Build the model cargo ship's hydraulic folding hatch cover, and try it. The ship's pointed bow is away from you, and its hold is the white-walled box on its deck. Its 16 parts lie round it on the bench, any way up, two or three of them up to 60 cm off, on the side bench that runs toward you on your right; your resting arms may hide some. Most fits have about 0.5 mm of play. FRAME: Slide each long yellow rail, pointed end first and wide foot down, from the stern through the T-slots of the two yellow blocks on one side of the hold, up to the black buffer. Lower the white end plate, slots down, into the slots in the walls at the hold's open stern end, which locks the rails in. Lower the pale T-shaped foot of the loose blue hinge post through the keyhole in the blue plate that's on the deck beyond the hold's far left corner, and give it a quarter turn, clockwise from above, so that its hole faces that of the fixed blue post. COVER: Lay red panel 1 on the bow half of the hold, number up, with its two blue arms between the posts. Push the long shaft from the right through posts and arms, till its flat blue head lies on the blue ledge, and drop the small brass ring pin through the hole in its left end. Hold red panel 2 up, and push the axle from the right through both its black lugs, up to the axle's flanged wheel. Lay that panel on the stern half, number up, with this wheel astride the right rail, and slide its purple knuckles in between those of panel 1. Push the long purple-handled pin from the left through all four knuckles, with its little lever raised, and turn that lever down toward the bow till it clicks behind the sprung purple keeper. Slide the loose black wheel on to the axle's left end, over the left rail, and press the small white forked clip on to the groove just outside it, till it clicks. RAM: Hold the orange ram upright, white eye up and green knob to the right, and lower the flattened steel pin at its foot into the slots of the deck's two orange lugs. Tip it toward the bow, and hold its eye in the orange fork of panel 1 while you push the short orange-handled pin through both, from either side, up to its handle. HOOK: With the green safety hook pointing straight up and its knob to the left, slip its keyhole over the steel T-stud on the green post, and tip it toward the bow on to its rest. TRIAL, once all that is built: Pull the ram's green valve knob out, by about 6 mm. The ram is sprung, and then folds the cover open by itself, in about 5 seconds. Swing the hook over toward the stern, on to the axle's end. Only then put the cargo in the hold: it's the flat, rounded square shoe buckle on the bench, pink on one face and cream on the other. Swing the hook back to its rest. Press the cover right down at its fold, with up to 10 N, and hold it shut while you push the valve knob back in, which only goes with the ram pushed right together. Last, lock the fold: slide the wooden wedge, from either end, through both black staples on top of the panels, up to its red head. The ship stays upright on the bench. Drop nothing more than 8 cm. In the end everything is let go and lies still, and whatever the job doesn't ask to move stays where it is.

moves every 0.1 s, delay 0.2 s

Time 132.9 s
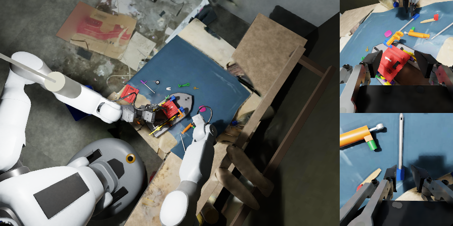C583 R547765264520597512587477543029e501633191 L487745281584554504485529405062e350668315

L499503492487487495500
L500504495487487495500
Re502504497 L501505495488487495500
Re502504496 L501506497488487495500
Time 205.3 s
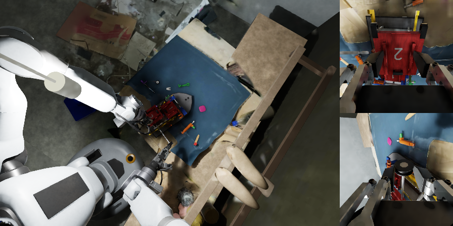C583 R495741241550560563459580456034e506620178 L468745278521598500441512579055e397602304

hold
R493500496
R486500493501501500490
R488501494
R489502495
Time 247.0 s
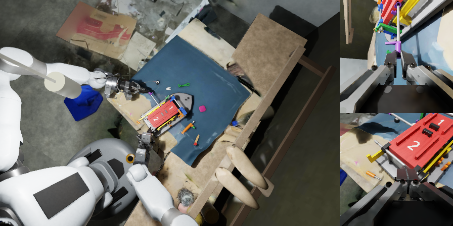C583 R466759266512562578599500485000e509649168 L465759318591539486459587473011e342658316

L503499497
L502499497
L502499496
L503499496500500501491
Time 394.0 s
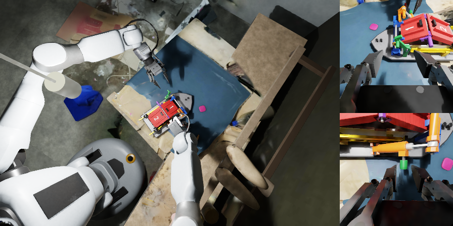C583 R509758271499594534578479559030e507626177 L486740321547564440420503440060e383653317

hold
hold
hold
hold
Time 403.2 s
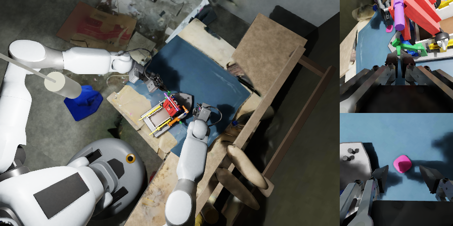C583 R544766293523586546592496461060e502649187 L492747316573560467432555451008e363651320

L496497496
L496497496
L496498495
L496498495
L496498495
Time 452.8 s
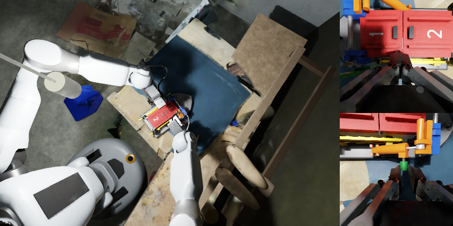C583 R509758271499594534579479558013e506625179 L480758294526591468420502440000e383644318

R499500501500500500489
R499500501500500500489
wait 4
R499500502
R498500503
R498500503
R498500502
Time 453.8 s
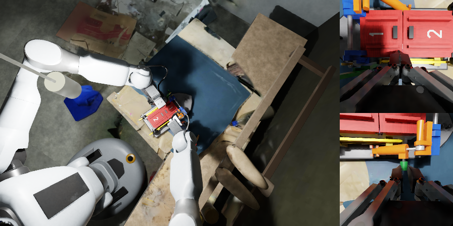C583 R508758272499594534579480558013e506625179 L480758294526591468420502440000e383645318

R498500502
R498500503
R497500503e502505498
R496499503e502505497
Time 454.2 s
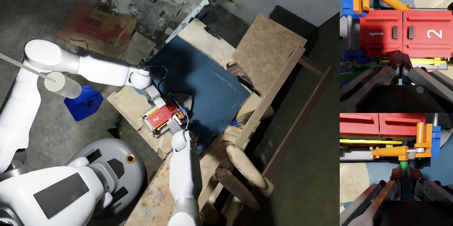C583 R508758273500594534579480558013e506625180 L480758294526591468420502440000e383645318

R496499504
R495499504
R495499505
R494499506
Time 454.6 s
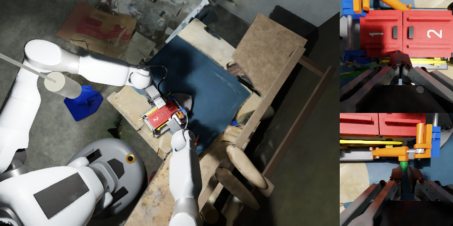C583 R508758273500594533579480558013e506626179 L480758294526591468420502441000e383645318

R493499506
R493498507
R492498507
R492498508
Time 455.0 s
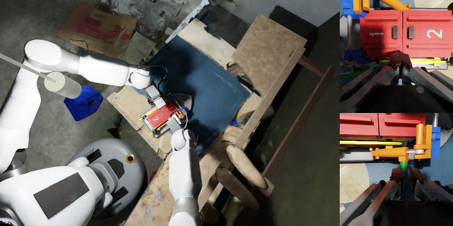C583 R508758273501594533579480558013e506626180 L480758294526591468420502441000e383645318

R491498508
R490498509
R490498509
R500500500500500500490
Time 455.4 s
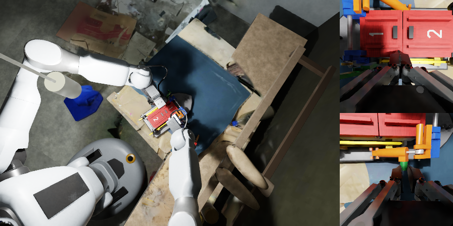C583 R508758273501595532579480557013e506626180 L480758294526591468420502441000e383645318

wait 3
R499500501500500500514
R499500501500500500514
R499500501500500500511
hold
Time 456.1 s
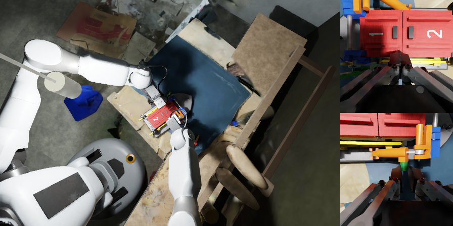C583 R507758273501595532579480557022e506626180 L480758294526591468420502441000e383645318

hold
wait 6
R499486496 L496489504
R498473492 L493477508
R504476487501507501507 L492471510498495497540
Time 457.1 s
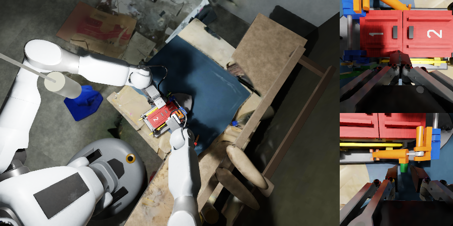C583 R507757272501595532580480557025e506625179 L479758294525591468420501441000e380644318

R508487482501515502507 L494471509496491493540
R511498477501518502505 L487479508495487492540
R511502478501518503500e502493487 L486481508495486491532
R512507476500518503500e500491492 L483484506495486491519
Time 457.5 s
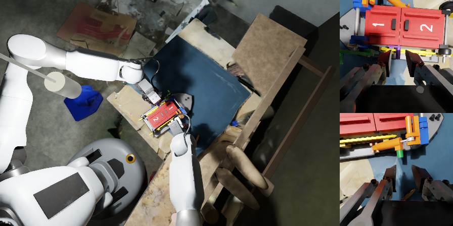C583 R512750266506594533589480541031e508621171 L473750299534589468428503431040e367642320

R517506475500518501500 L482486506495485491509
R516507475500519502500 L482486506494486491500
R514508476501519502500e501497491 L482486506494486491500
R513508478501519502500e500494496 L482486509495485490500
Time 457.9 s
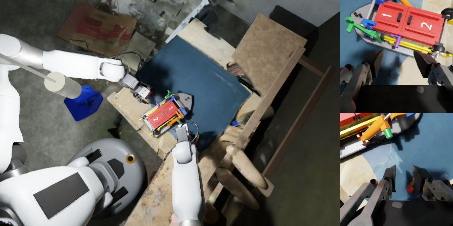C583 R520753256512594531598483514031e509620166 L464747303550582472445505416059e347643319

R515508476500518501500 L482487508495486491500
R508505486500510501500 L491490503497492494500
R505506489501509502500e499495502 L494490503498493494500
R507505489501511502500e498494504 L493489506497491494500
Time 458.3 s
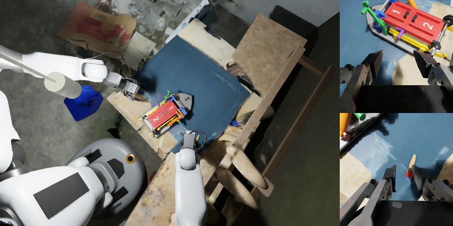C583 R526756247518594528598485490031e510620162 L456745306563575478462504407059e331643315

R511505486500510500500 L489492508497491495500
R506503492500507500500 L496492503498495496500
R504505494500506501500 L497495503498495496500
R503505496501506501500e498497506 L499495504499495496500
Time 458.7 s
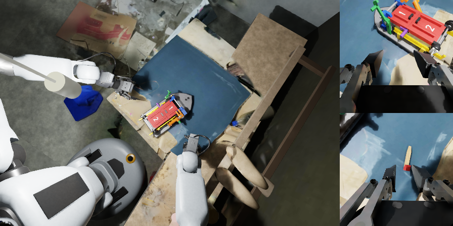C583 R529758243520595526596486476031e510619162 L452743308569570482473502404059e324643312

R505505495501506500500e498496508 L497497505499495497500
R505504495500505500500 L499495504498495496500
R504504496500505500500 L498496504498495496500
R504504497500505500500 L498496504499496497500
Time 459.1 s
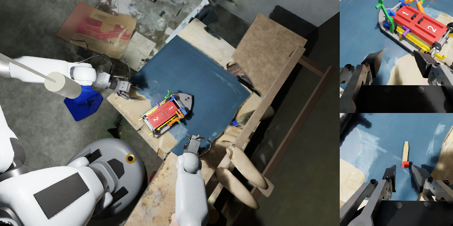C583 R530760241521595524594488468031e510619163 L450743309573567486479501402059e321643310

R503504497501505501500 L499495504499496497500
R503502499 L502495503500497497500
Re499497504 L502495502
Re498496505 L504494501
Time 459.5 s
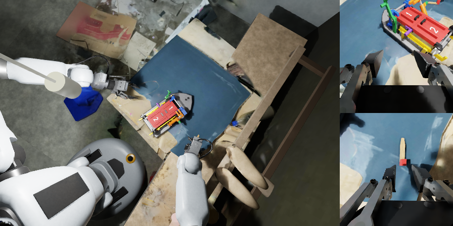C583 R532761239522595523592488462031e510620163 L449744310575565489485501401059e319642309

L504494502
L504494502
L504494502
L504494502
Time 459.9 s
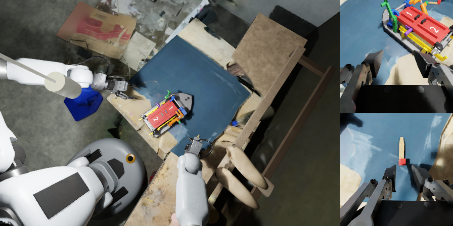C583 R532761239522595523592488462031e509620164 L449744310575565489485501401059e318642309

L503495502
L502496502
L502497502
L501498501
hold
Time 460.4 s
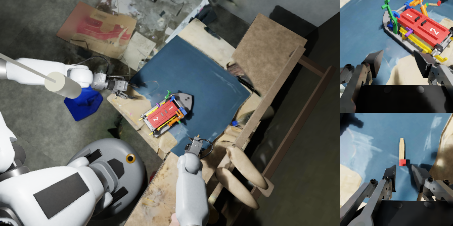C583 R532761239522595524592488462031e509620164 L449743310576564489485501401059e318642309

hold
R500503500
R501506500
R500506499499500500500
R500506499
R501507499
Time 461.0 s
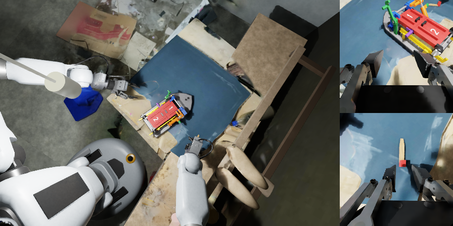C583 R532763240522595524592488462031e509620165 L449743310576564489485501401059e318642309

R501507498e498501508
R500507499499501500500e498501509
R501506499
R502505499
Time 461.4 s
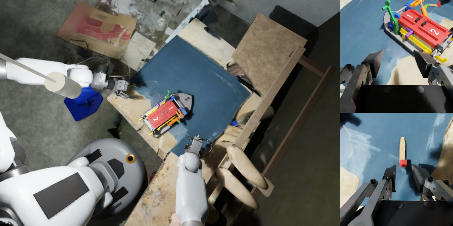C583 R532765240522595523591488461031e509621167 L449743310576564489485501401059e318642309

R501506500
R501507501
R500506500
R501506500
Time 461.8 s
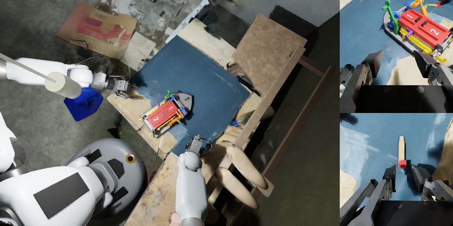C583 R533767240522595522591488461031e509623168 L450743310576564489485501401059e318642309

R501507501
R500506501e498503507
R501506501e498503508
R502507500
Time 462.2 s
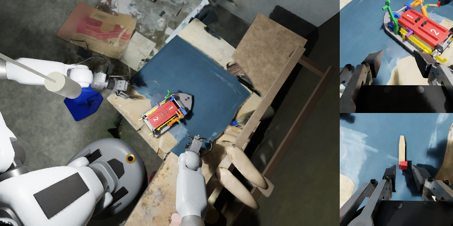C583 R533769240522595522591488461031e509624170 L450743310576564489485501401059e318642309

R502506500
R500504499499500500469
R500501500499500500469
R499501499499500500480
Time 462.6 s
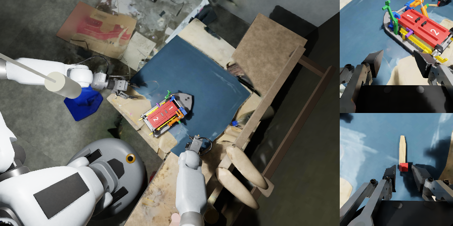C583 R534771241522595522591488461021e509625171 L450743310576564489485501401059e318642309

R499501498499500500489
R499501498499500500489
R499501498500500500489
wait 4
R499486499
R498471499
R488460506501504500490
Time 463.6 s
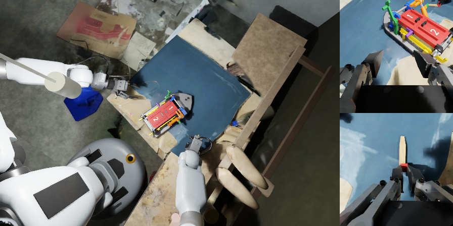C583 R533770240522595522591488461012e508623171 L450743310576564489485501401059e318642309

R475459511502507501490
R466470515503506502490
R467480516502505501490
R469485515502505501490
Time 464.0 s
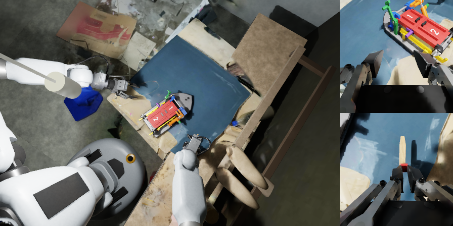C583 R526755243524595522588489453012e507615169 L450743310576564489485501401059e318642309

R468486517502505501490
R469487517502506501490
R468489518502505501490
R469490518502505501490
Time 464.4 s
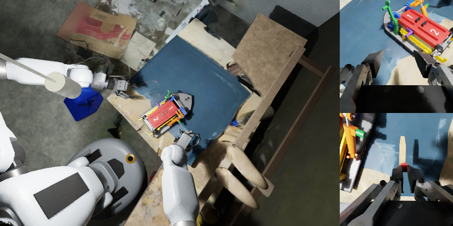C583 R514750248525594522583491445012e506612171 L450743310576564489485501401059e318642309

R467491518503505501490e503514504
R468492517503505501490e505520501
R465494517502505502490
R466494519502505501490
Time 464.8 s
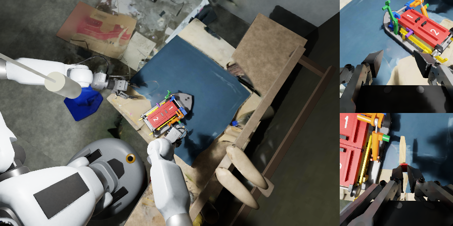C583 R502746255526594522578493437012e505615175 L450743310576564489485501401059e318642309

R467494518502505501490e502526509
R467497517502505501490e504534507
R464498519503506502490
R465498519503506502490
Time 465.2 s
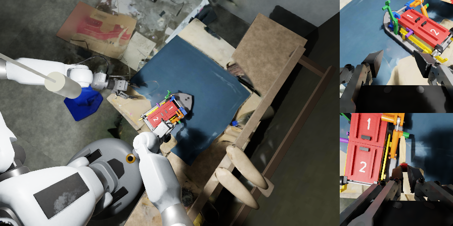C583 R490744261528593522572495431012e505623180 L450743310576564489485501401059e318642309

R468501518502506501490e495531516
R472505516502505501490e496539514
R471507515502505502490
R481503512501504501490
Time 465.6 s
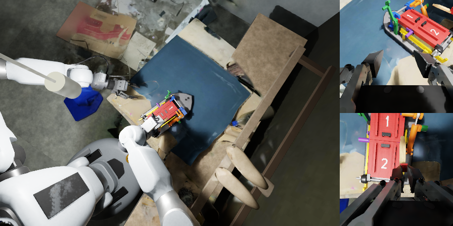C583 R477744268528593523566499425012e504633186 L450743310576564489485501401059e318642309

R489507508e497528504
R496511505501502500490e499533497
R493514501500503502490
R495509503
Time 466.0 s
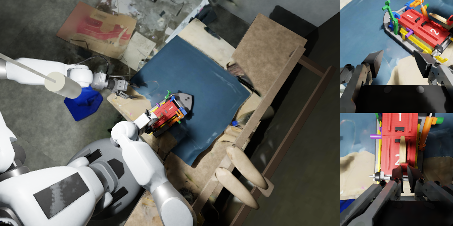C583 R471747271529593523563500423012e502642189 L450743310576564489485501401059e318642309

R497507503501502500490
R498507503e498515500
R497508502e498516499
R497508502500501501490
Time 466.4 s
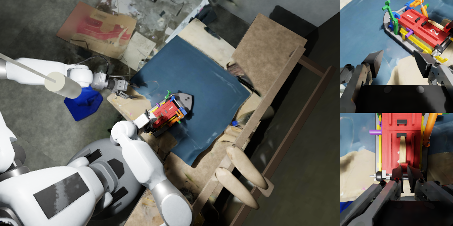C583 R470751272529593523561501421012e501649189 L450743310576564489485501401059e318642309

R498505502
R499502502
hold
hold
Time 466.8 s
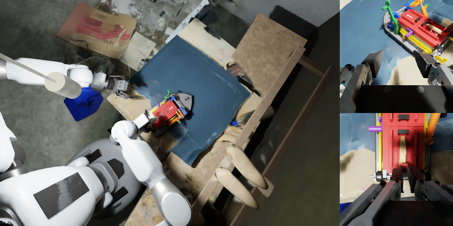C583 R469753272529593523561501421012e500652190 L450743310576564489485501401059e318642309

hold
R501503501499501498490
R501506501498501495490
R501507500498501496490
R501506499
R502504499
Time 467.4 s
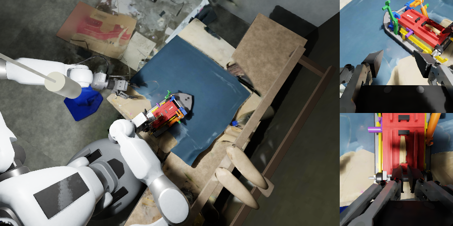C583 R469754273533592521560497420012e499652192 L450742310576564489485501401059e318642309

R501503500
R500500500
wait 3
R502500500
R504499501
R505499502
R506499503
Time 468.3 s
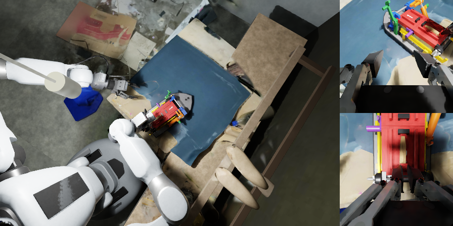C583 R470755273533592521560497420012e498653193 L450742310576564489485501401059e318642309

R505499504
R505499504
R505499503
R505499503
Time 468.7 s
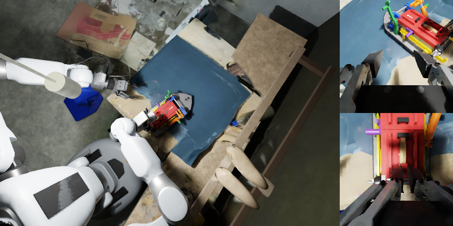C583 R472755274533592521559496420012e498652193 L450742310576564489485501401059e318642309

R505499504
R505499504
R506499504
R506500505
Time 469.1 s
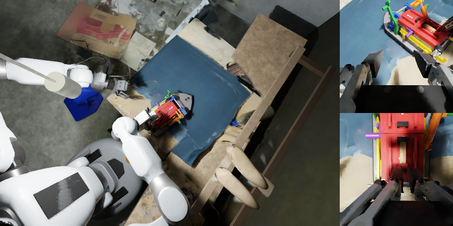C583 R473755275533592521559497420012e498652193 L450742310576564489485501401059e318642309

R507499505e500505499
R508499505e500505498
R508499504
R500500500500500500490
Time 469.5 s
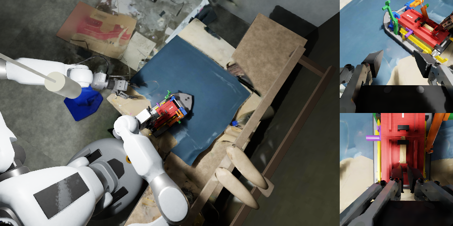C583 R474755276532592520560497420012e498653193 L450742310576564489485501401059e318642309

R500500500
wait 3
R502500501501500500490
R504500502502500500490
R505500503
R500500500500500500490
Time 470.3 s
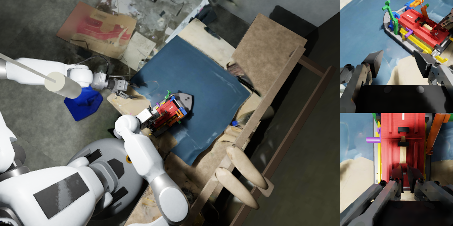C583 R475755276532592521560497420012e498653192 L450742310576564489485501401059e318642309

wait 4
R499500499
R497501497501500500490
R497500497
R498501498
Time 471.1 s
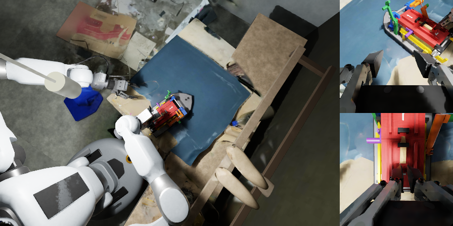C583 R475755276533592522560498420012e498654192 L450742310576564489485501401059e318642309

hold
hold
hold
hold
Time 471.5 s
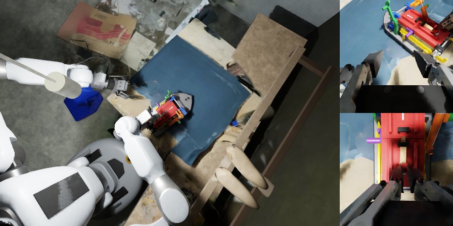C583 R475755276533592522560498420012e499654191 L450742310576564489485501401059e318642309

hold
R501500501
R503500503
R505500504
R506500504
R500500500
R500500500
hold
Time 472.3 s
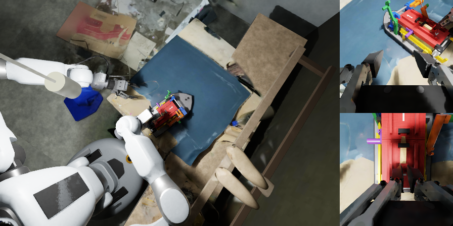C583 R475755277532592522560498420012e499654191 L450742310576564489485501401059e318642309

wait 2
R499500499
R497500497
R497500497
R498500498
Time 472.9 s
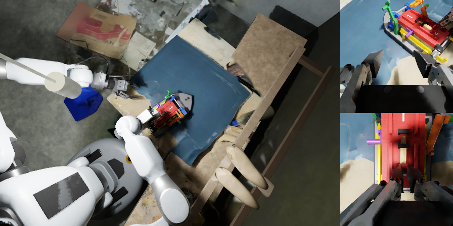C583 R475755277532592522560498420011e499654191 L450742310576564489485501401059e318642309

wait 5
R503501502
R505501503
R506501504
R500500500
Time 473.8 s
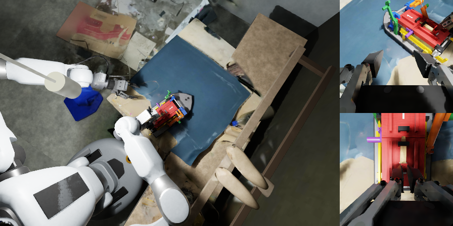C583 R474755276532592522560498420011e499654191 L450742310576564489485501401059e318642309

R500500500
hold
hold
hold
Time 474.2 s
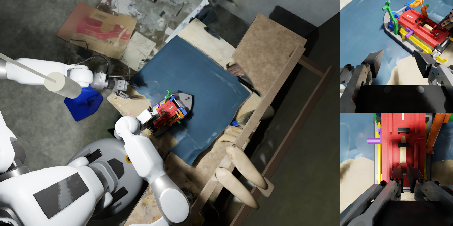C583 R475755276532592522560498420011e499654191 L450742310576564489485501401059e318642309

R499500499
R497500497
R497500498
hold
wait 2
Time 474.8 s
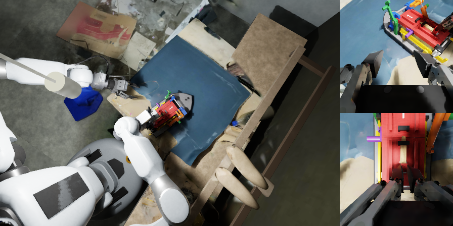C583 R474755276532592522560498420011e499654191 L450742310576564489485501401059e318642309

R502499501501499500490
R504499503
R505499504
R506499505
R507499505
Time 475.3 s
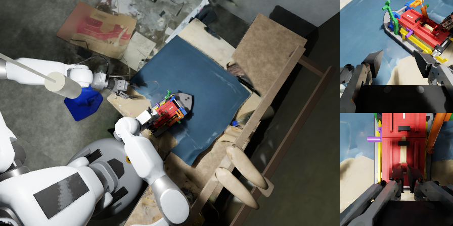C583 R474755276532592523561499421011e499654191 L450742310576564489485501401059e318642309

R506499504
R505499504
R506499504
R506499505
